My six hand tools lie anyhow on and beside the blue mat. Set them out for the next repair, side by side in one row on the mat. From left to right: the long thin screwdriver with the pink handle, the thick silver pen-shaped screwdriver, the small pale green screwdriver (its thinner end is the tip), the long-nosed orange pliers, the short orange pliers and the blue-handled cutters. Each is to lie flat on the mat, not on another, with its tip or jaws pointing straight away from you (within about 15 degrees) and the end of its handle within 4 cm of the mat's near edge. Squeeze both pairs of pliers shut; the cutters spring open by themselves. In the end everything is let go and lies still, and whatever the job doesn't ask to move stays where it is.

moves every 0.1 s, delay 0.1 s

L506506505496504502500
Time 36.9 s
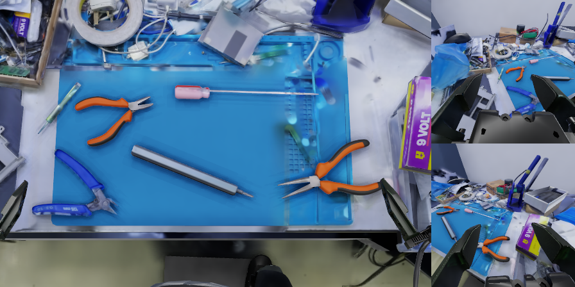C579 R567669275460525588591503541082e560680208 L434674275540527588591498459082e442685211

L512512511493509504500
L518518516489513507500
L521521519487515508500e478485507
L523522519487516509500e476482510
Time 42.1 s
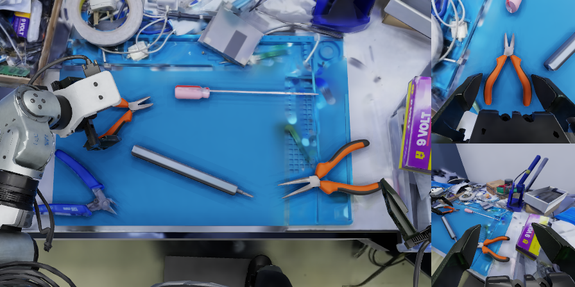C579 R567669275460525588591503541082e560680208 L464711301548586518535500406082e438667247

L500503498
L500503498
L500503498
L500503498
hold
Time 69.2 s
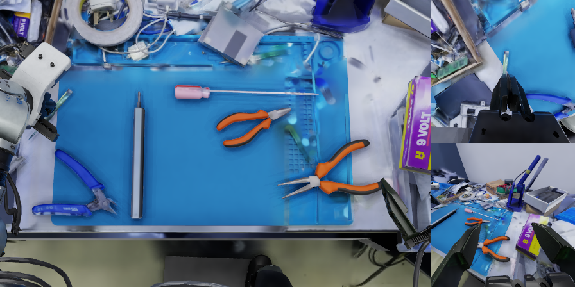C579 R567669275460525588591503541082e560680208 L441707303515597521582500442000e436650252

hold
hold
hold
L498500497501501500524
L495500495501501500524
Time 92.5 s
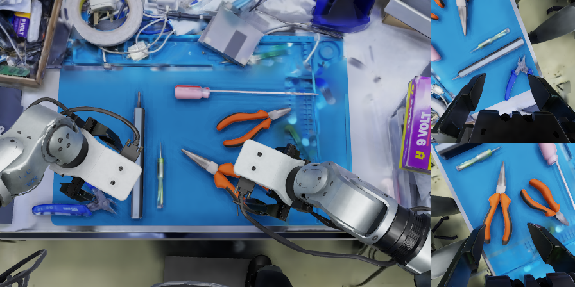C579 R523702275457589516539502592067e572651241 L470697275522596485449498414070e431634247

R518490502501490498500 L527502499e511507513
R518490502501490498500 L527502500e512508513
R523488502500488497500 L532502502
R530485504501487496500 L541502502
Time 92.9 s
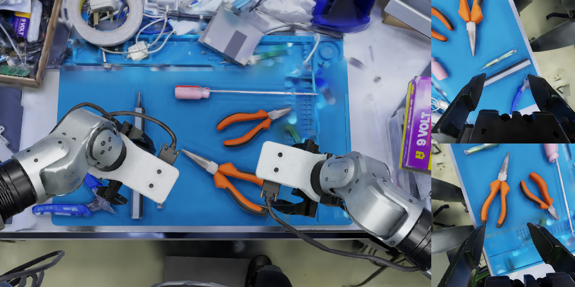C579 R530698274457590509525502597067e576644238 L481698274522596485449498414070e437636253

R521489504501491498500 L527502501
R521490503501490498500 L527502501501499499500
R525488503501489497500 L532502502
R532486503501487495500 L541504500
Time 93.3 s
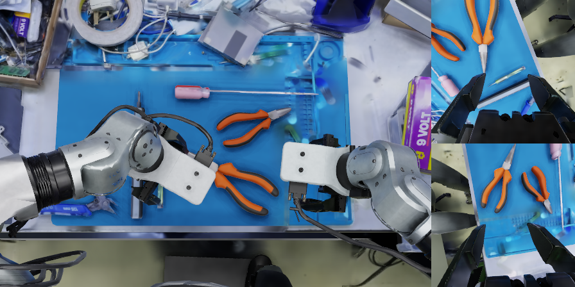C579 R538695273459591502511503599067e577640235 L493700273522596485448498414070e445637259

R522488504501491497500 L526502502
R522488504502491497500 L524502503
R523488503502491497500 L526502502
R526487504502490497500 L529502501e524511506
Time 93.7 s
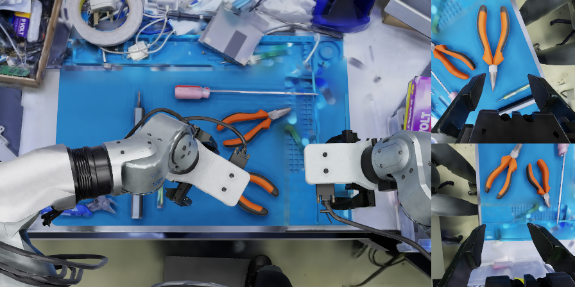C579 R546691273462592496497503600067e578638233 L503702273522596485448498414070e453640263

R522489504502492497500 L523501503e519510504
R517490505502495498500 L516499505
R514491504502496498500 L513499505503500500500
R513491505502496499500 L511501504
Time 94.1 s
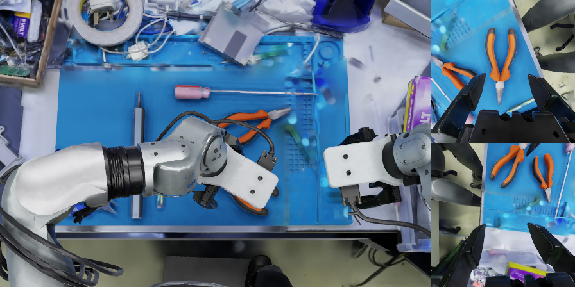C579 R551690273464593492487503599067e579637232 L510703273522596485450498414070e460643264

R513491505503497499500 L511502503
R512491505503498499500 L509501503
R510492504503498499500 L508501503
R510492504502498499500 L508501503
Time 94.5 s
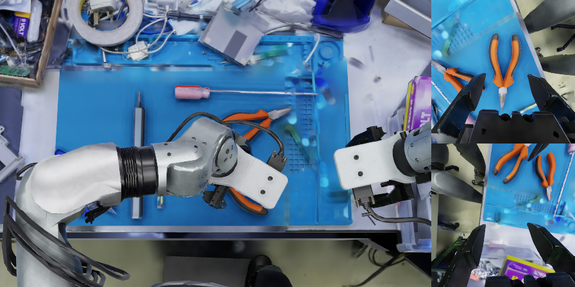C579 R554688273465593491481503598067e579636232 L513704273522596485449498414070e463644264

R510492505 L508501503
R510492505502499499500 L507501503
R507494505e499493501 L505500503
R504495505e499493500 L503499502
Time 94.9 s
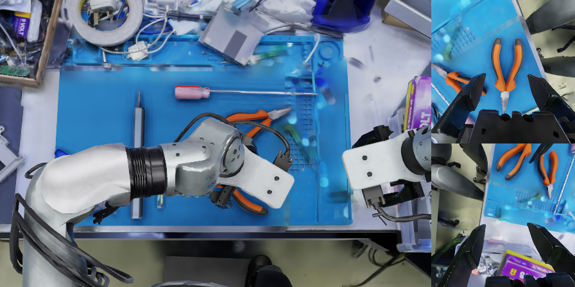C579 R556687274467594490478502597067e578636233 L515705273522596485450498414070e465645264

R503497502 L502498502
R503499501 L502498501
R503497503 L502498501
R502497503502503500500 L502498501
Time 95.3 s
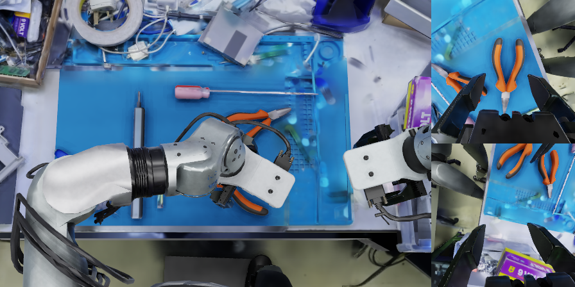C579 R557687274467594490478503597067e578635233 L515705273522596485450498413070e465645264

R501497503 L502498502
R500498502 L501498502
R500498501 L501498501
hold
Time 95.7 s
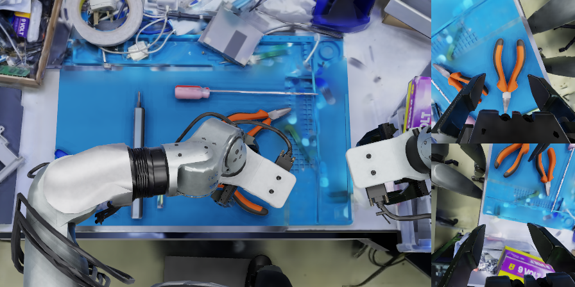C579 R557686274467594492480502598067e578634232 L515705274522596486449499414070e465645264

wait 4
L501501498500501499500
L502501496
L503502494500502500500
L502502494
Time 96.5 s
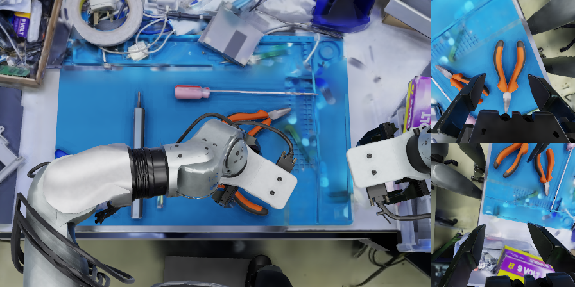C579 R557686274467594492480501598067e578634232 L516705273523596487448500414070e466645264

L501505495
L500507497
L500509498
L499510499
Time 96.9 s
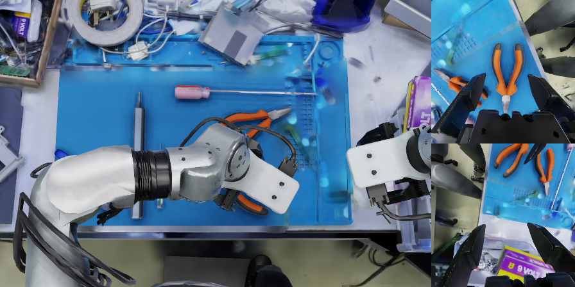C579 R557686274467594492480501598067e578634232 L517706272523596486447500415070e466646264

L499509500
L499509500
L499509499
L499510499
